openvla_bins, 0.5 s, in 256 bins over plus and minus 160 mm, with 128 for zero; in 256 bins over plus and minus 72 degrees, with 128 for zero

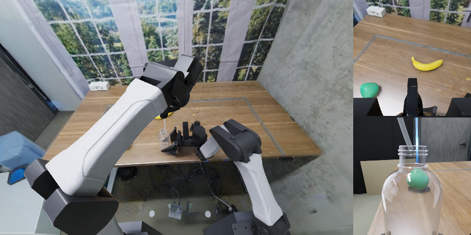R -67 152 699, -100 0 0, 0 -70 71, 59. L -51 -32 494, -34 -12 93, 92 -26 30, 27. Camera 637, 0 -69 -72

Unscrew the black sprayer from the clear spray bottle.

128 127 129 128 128 127 62 128 132 135 126 126 129 0
